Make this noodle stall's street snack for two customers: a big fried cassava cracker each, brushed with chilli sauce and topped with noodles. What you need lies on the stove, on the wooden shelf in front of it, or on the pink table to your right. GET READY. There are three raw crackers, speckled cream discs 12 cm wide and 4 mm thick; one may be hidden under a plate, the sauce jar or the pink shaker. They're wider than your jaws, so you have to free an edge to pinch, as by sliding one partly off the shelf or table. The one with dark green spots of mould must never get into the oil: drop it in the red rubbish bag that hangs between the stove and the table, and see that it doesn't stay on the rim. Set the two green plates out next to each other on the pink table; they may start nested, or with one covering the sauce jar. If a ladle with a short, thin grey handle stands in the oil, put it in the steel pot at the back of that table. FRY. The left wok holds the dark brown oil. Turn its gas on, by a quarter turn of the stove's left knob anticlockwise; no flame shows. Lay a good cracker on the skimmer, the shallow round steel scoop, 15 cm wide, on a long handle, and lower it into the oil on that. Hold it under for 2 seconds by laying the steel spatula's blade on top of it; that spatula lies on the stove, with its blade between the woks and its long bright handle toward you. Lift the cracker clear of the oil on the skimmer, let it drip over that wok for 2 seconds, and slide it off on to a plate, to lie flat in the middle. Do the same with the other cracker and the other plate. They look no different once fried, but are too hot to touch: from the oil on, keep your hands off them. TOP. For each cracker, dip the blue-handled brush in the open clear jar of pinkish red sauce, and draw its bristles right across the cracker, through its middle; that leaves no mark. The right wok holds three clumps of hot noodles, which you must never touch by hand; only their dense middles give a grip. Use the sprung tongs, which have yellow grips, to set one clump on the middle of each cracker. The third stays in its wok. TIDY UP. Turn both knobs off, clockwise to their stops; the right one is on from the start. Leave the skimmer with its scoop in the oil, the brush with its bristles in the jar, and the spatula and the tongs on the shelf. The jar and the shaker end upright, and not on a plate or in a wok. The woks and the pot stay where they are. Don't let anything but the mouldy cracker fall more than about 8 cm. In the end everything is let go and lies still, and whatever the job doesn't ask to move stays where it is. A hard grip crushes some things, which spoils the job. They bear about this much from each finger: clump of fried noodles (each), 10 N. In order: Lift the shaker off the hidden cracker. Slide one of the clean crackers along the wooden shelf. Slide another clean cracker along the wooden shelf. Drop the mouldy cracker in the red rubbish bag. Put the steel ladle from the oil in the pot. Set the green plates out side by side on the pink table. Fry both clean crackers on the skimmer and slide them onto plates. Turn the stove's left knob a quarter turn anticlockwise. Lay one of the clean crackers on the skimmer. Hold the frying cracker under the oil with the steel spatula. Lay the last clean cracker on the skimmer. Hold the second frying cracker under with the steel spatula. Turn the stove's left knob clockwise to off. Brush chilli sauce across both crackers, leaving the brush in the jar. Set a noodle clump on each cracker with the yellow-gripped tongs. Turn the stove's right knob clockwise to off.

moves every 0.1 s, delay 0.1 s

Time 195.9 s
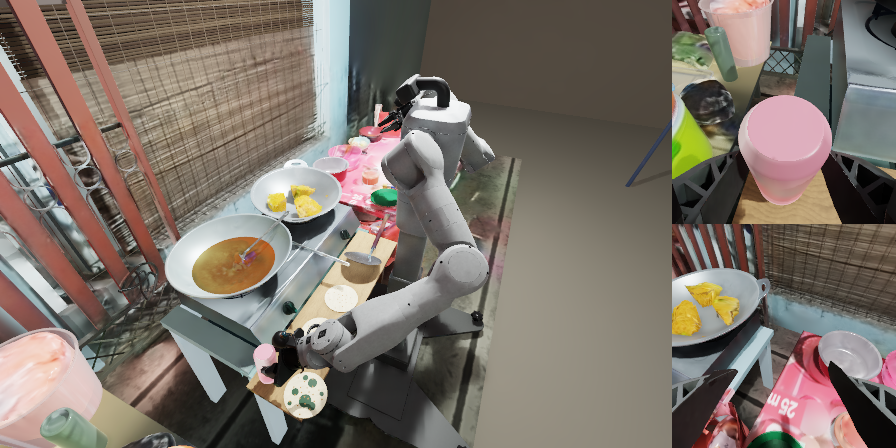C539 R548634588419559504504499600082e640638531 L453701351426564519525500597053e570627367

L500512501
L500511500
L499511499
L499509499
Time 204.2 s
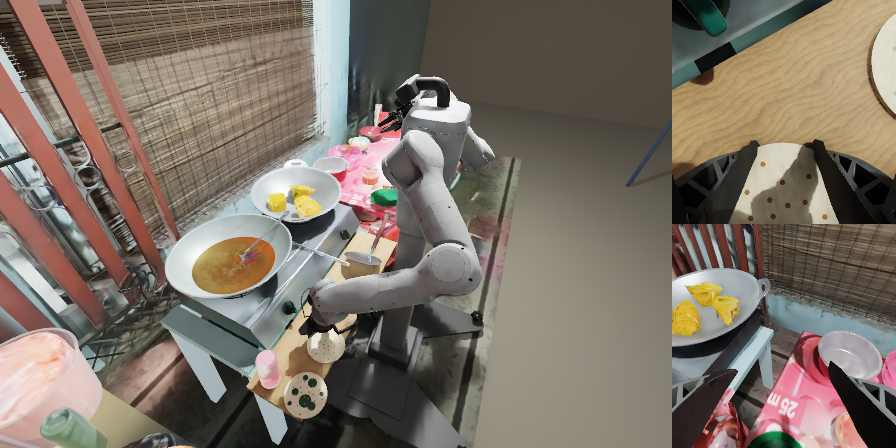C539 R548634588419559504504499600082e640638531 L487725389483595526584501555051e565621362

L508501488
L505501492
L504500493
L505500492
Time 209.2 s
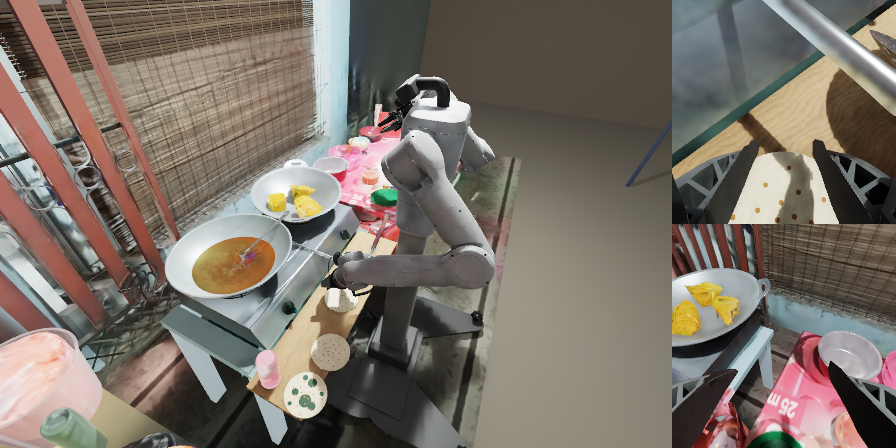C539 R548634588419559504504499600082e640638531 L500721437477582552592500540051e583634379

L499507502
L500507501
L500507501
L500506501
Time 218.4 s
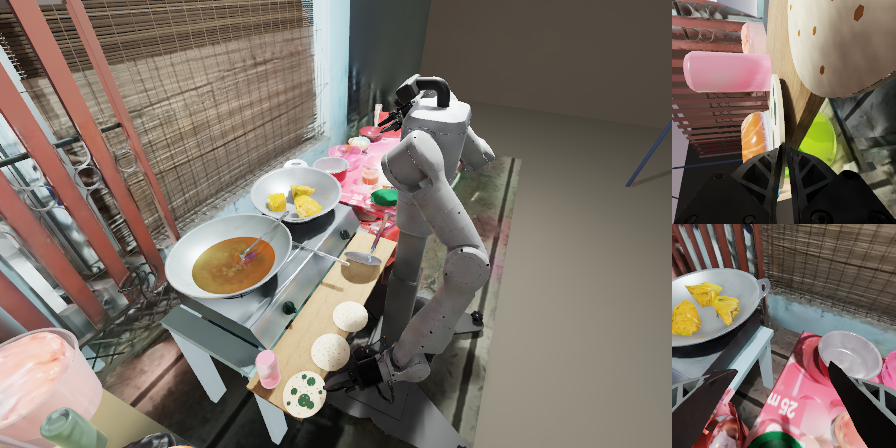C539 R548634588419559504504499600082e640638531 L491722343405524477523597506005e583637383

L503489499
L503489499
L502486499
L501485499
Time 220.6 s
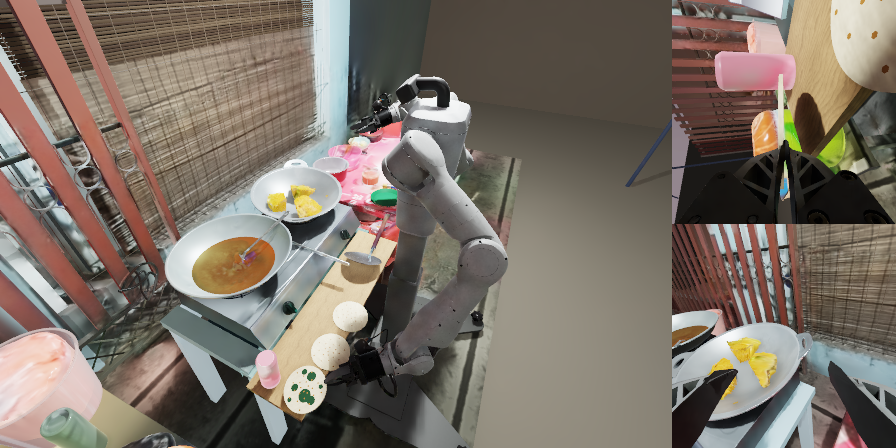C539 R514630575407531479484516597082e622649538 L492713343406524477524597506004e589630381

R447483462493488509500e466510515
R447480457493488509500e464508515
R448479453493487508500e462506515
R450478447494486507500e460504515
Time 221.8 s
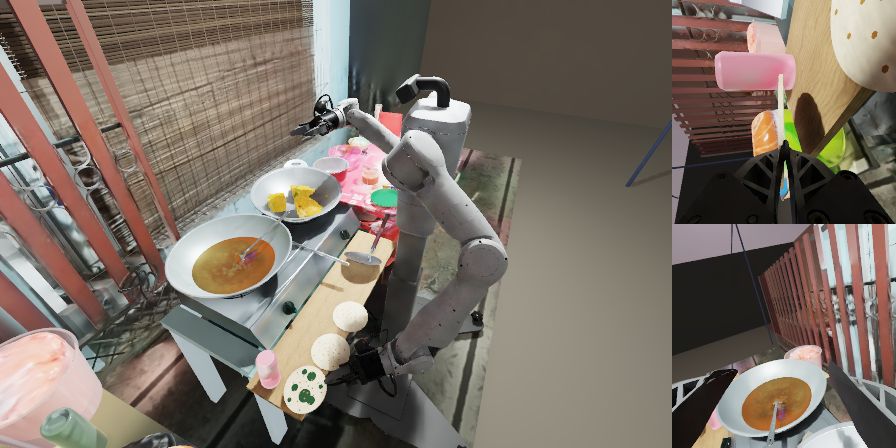C539 R464609507429509430434526570082e577648555 L492713343406524477524597506004e589630381

R489511437508488496500e466479513
R493517443509490495500e469477512
R496523449511492494500e471476511
R498529457513493494500e473475511
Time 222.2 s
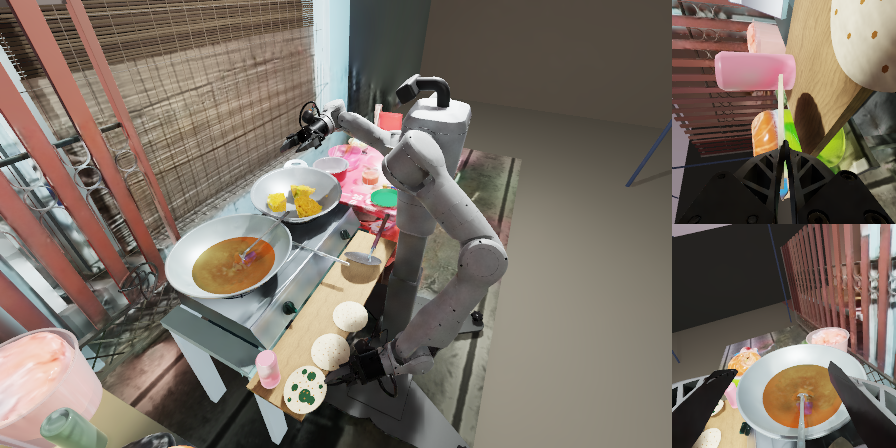C539 R460615483441521422426524562082e563640560 L492713343406524477524597506004e589630381

R500534464514494494500e475474510
R501537473515496493500e478473509
R501539481515498494500e480473508
R501540489515498495500e483474507
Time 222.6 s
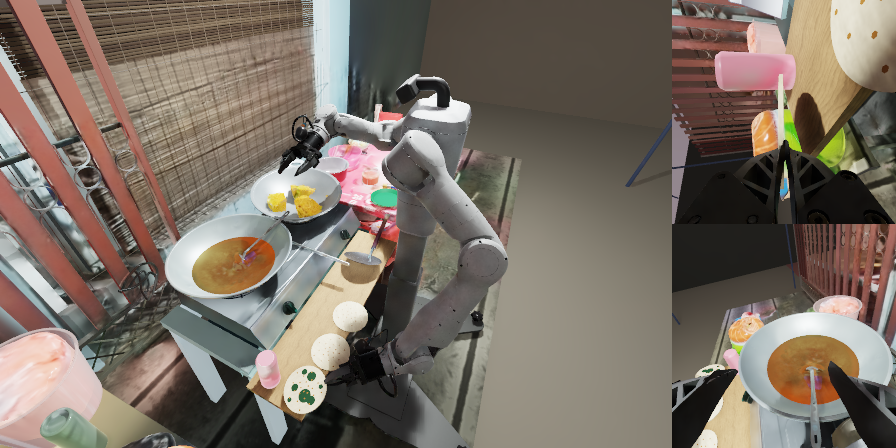C539 R460628469449541424423519561082e554629563 L492713343406524477524597506004e589630381

R501540496515499495500e485475506
R499538503515501495500e487475506
R500536508514501496500e489477505
R500533512513501496500e491479504
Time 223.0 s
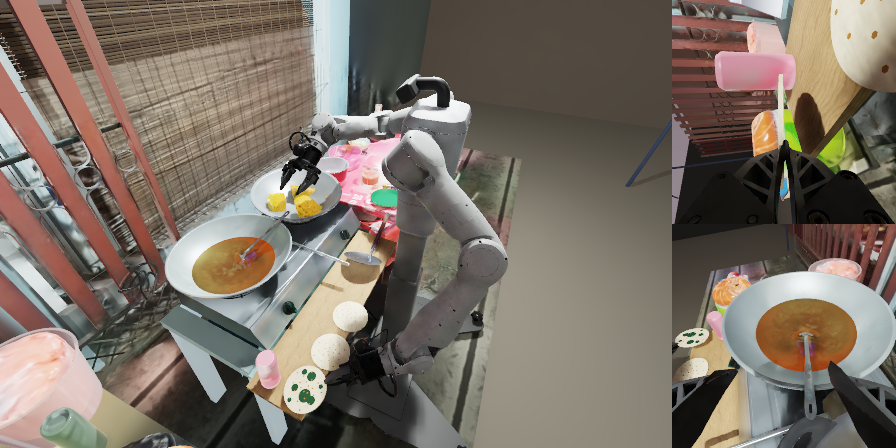C539 R460644468453559435424511564082e548620566 L492713343406524477524597506004e589630381

R499529514512502497500e492481503
R498525516511502498500e494483503
R499521514509501498500e495486502
R498516513507502498500e496489502
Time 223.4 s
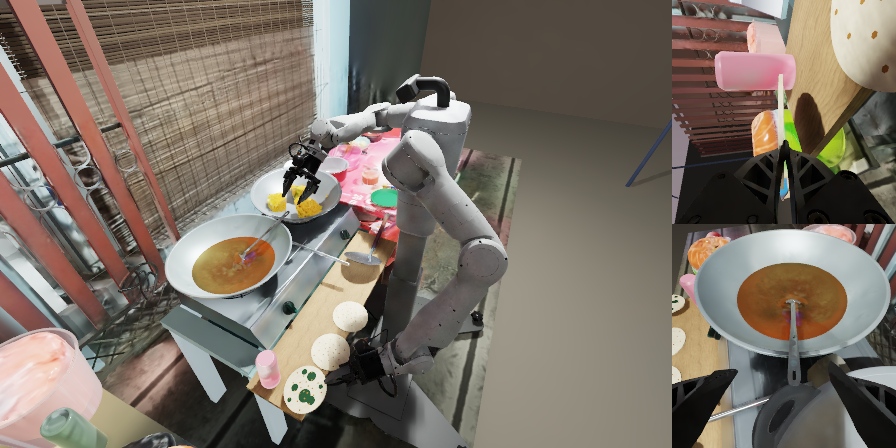C539 R460655473454570446426503567082e545613567 L492713343406524477524597506004e589630381

R499511510505502499500e498492501
R500506506503500500500e499495501
R500503502e499498500
hold
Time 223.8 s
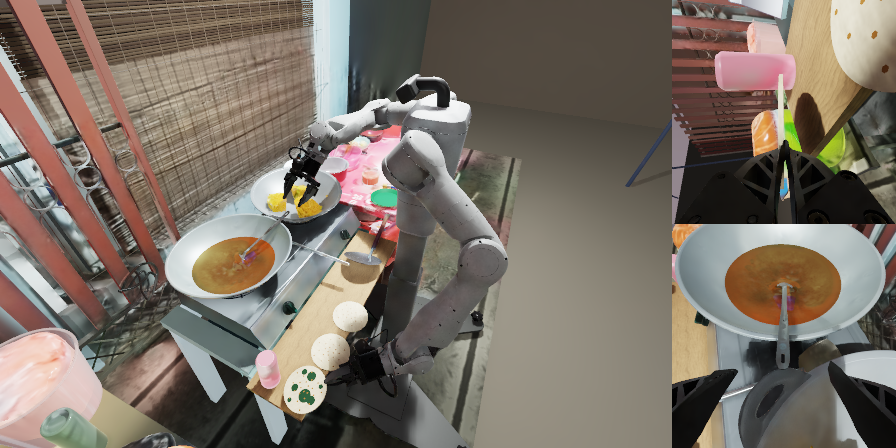C539 R460659476454574451427500568082e544610567 L492713343406524477524597506004e589630381

hold
hold
hold
R498505498500501500479
R496509496500501500479
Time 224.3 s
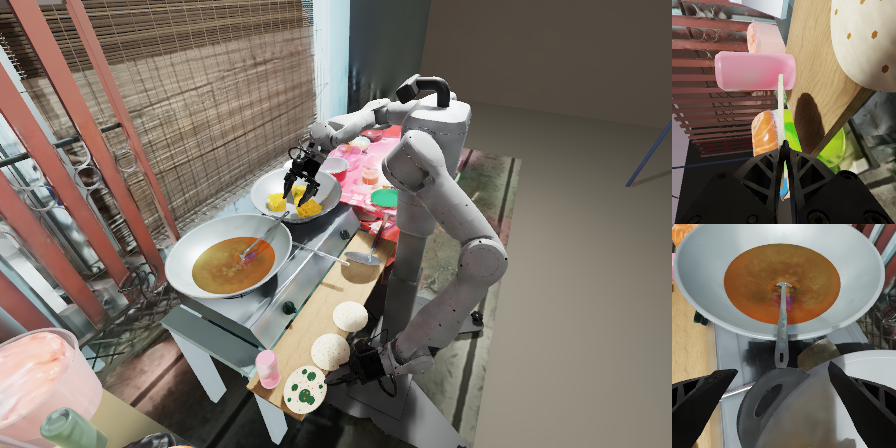C539 R459660477454574451427500568078e544610567 L492713343406524477524597506004e589630381

R496513493500500499468e491495495
R495513493500500499478e490492495
R494512494501501500489
R497508496
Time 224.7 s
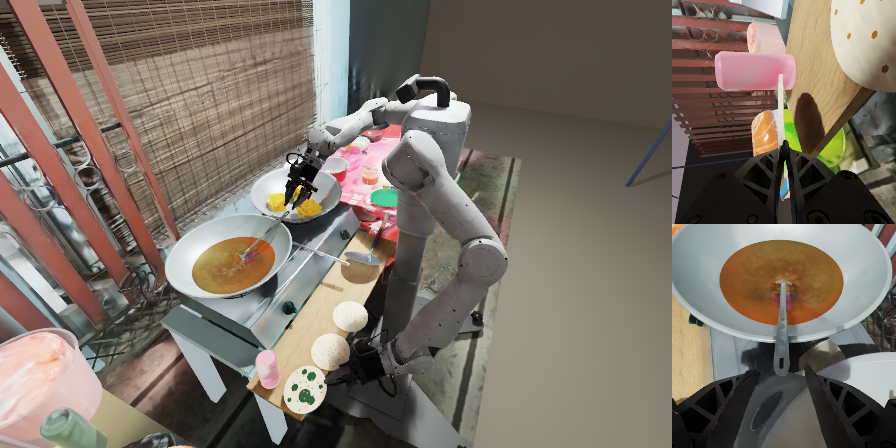C539 R457664474454574451428500569042e541609565 L492713343406524477524597506004e589630381

R498509494
R495510494e491494494
R494512492e490493492
R493510495
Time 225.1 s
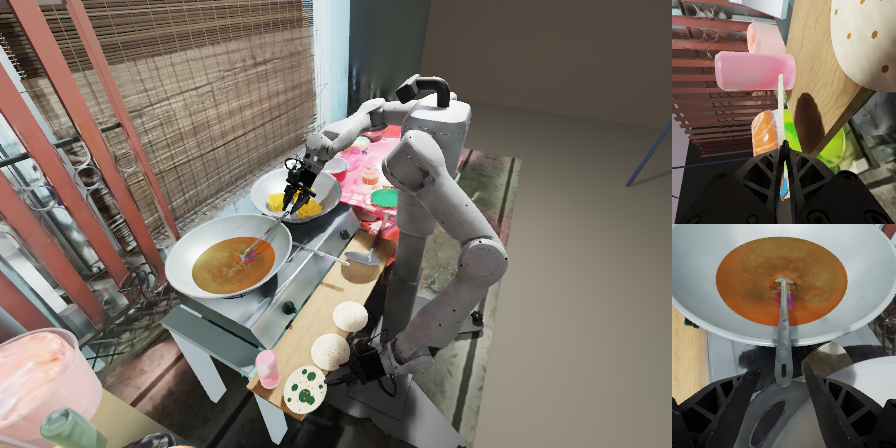C539 R455668472454574451428500569041e539609563 L492713343406524477524597506004e589630381

R495509495
R496507496
R499505497500500499460
R500502498500500500460
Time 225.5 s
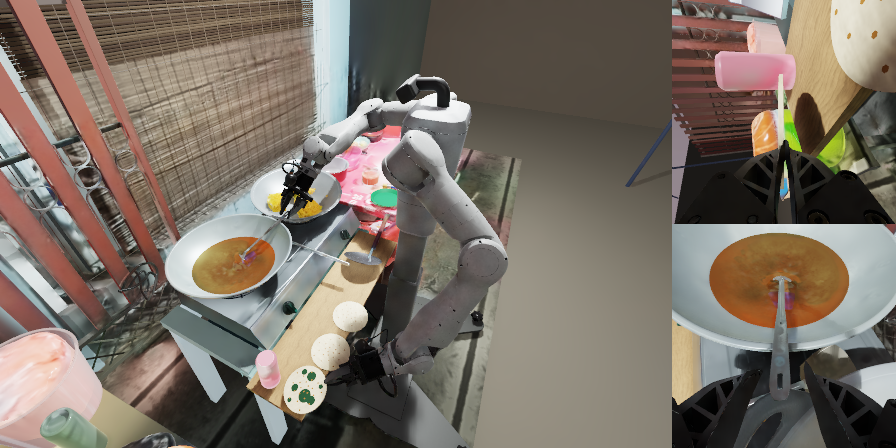C539 R453671470453574452428500569034e537609561 L492713343406524477524597506004e589630381

R501501499500500500474
R501501499500500500486
R501501499500500500486
R501501499500499499486
R501495499
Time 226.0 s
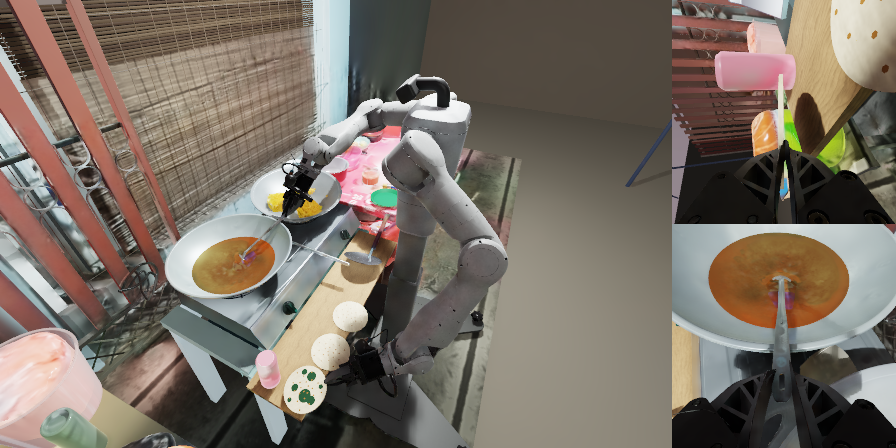C539 R453671470454574452428500569016e536609560 L492713343406524477524597506004e589630381

R500489500
R500484500
R498482500
R498483501e498484503
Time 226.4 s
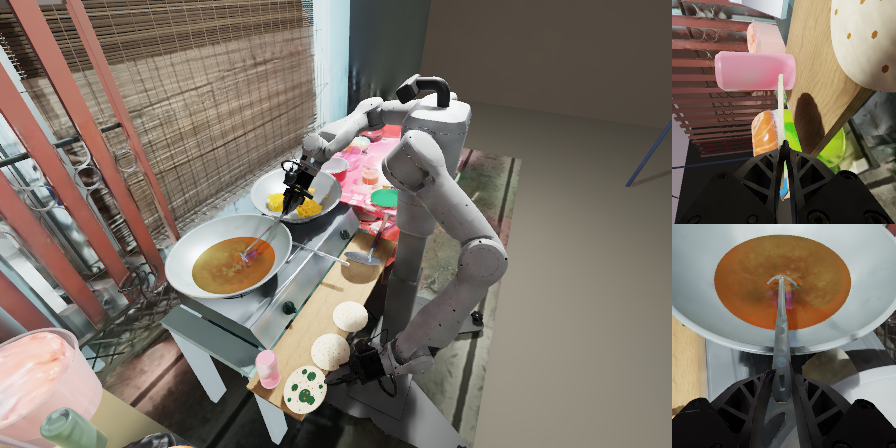C539 R454667470455575452427501569016e536607561 L492713343406524477524597506004e589630381

R498482500e498482503
R498483502
R499484501
R498488501
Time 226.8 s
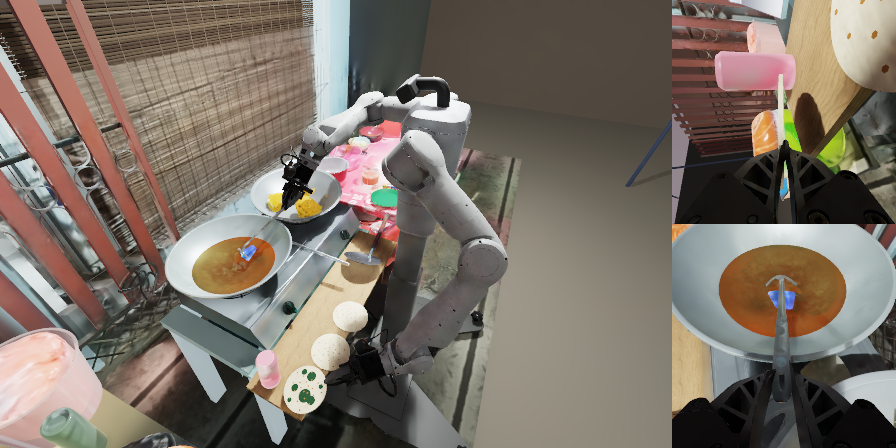C539 R454662470455575452427501569016e535602561 L492713343406524477524597506004e589630381

R498487500
R499485500e499484502
R499481500e499480502
R498484502
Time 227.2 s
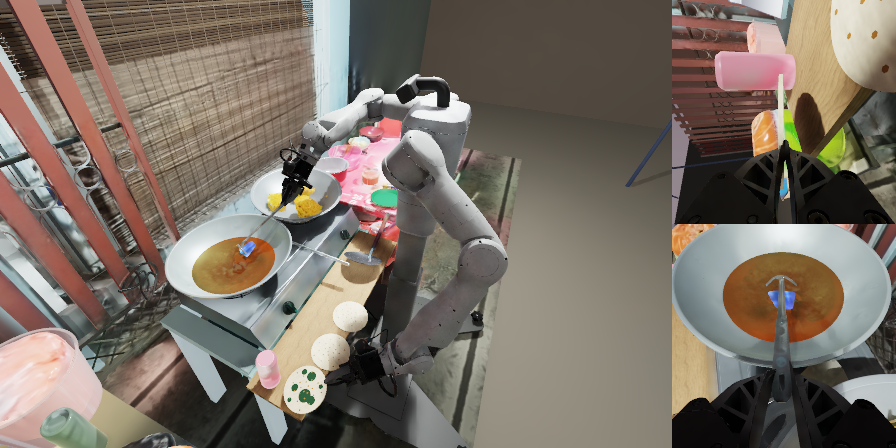C539 R454657470455575451428501569016e535598562 L492713343406524477524597506004e589630381

R499491501
R499496500
R499497500
R499497500
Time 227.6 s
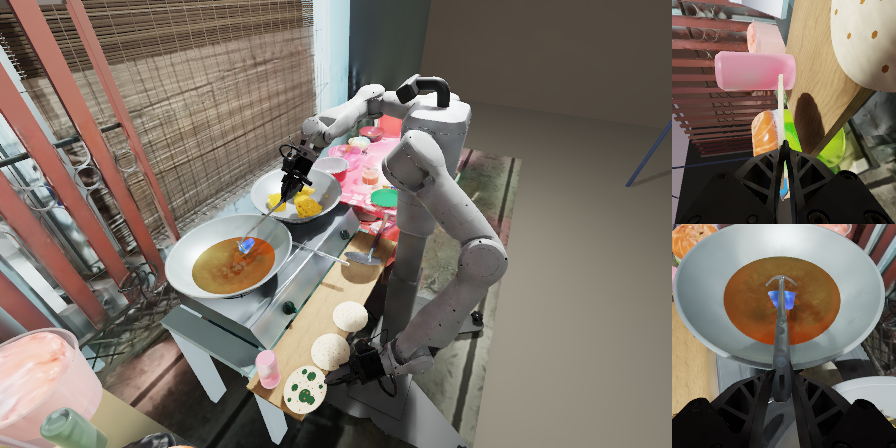C539 R454654470455575452427500569016e535596562 L492713343406524477524597506004e589630381

R499497500
R499497500
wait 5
R499498502500502501490e501499501
R495493509499505502490e504495504
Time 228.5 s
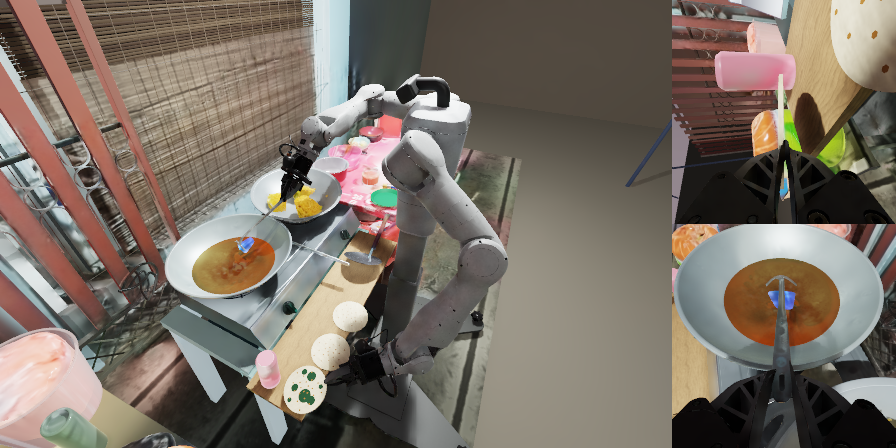C539 R453653470454575452428500569016e535595562 L492713343406524477524597506004e589630381

R490486518499508503490e507490508
R486480529500512504490e510484511
R485474538499516505490e514479513
R486471547499520505490e518476515
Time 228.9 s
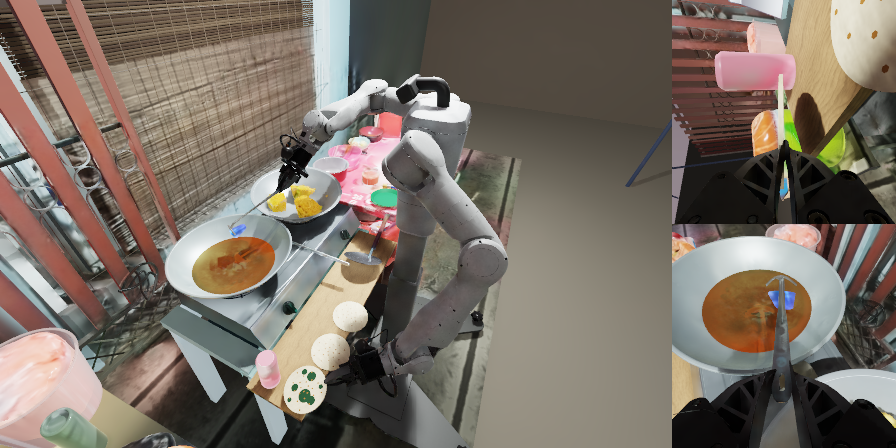C539 R449647479444571458439499579016e538590566 L492713343406524477524597506004e589630381

R489469556499524505490e521474516
R494467563499526504490e524473516
R502469569500528502490e527474515
R511472571500529501490e529475514
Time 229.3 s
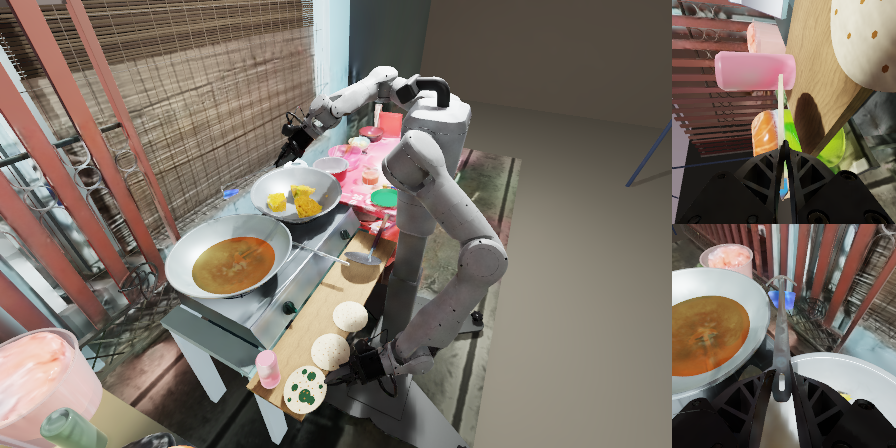C539 R444634503429567480472499596016e547580572 L492713343406524477524597506004e589630381

R521476570499529499490e531477512
R529481568499529497490e531480511
R536485562500528496490e530483509
R540490553500525495490e528486507
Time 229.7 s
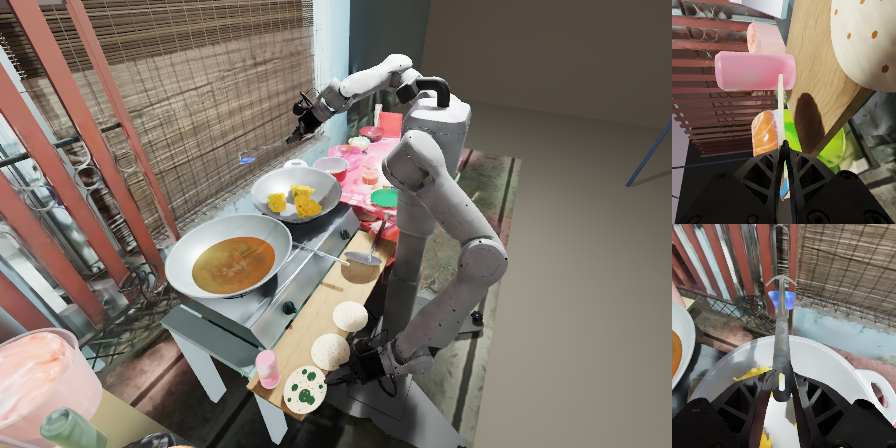C539 R454625532429570510515501599016e559572577 L492713343406524477524597506004e589630381

R540494542499522495490e525489505
R536497533499518495490e521492504
R529498523500512495490e515495503
R518499513500507497490e509497502
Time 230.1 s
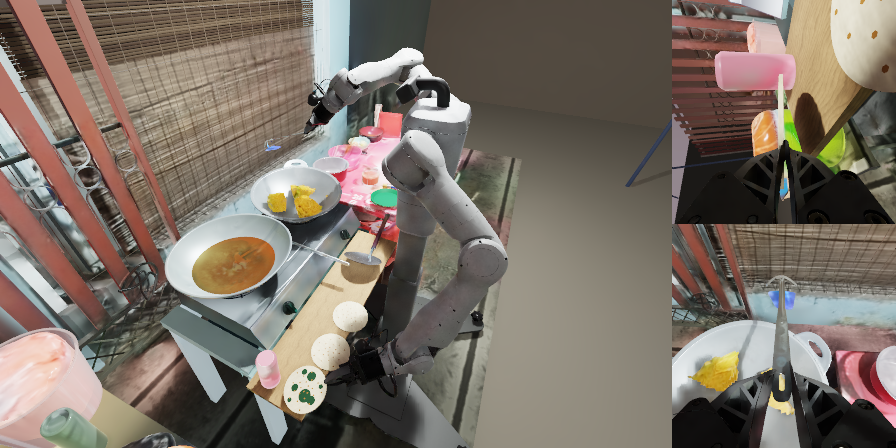C539 R469623549441575529543500590016e568568580 L492713343406524477524597506004e589630381

R507500505500503499490e504499501
R502501501
hold
hold
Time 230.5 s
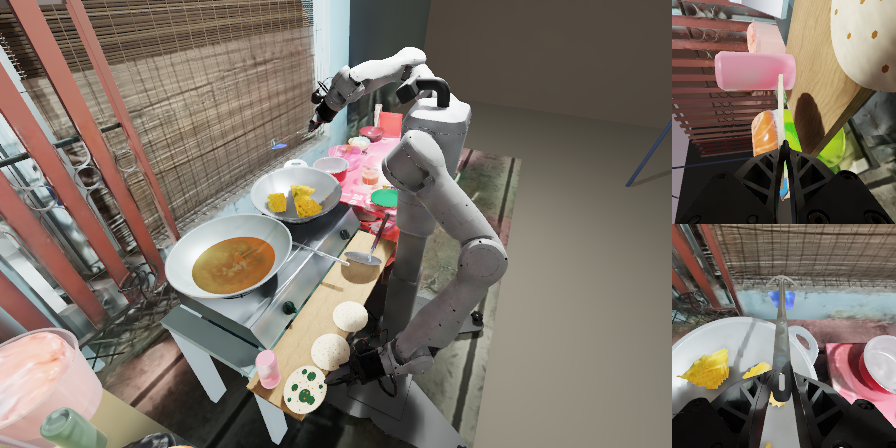C539 R472622551443576531547499588016e570567580 L492713343406524477524597506004e589630381

hold
R499505505499503500490e499502500
R495517519496510499490e494506500
R492534538494519497490e488511500
R493550555493527496490e483517500
R500564569494533496490e480522500
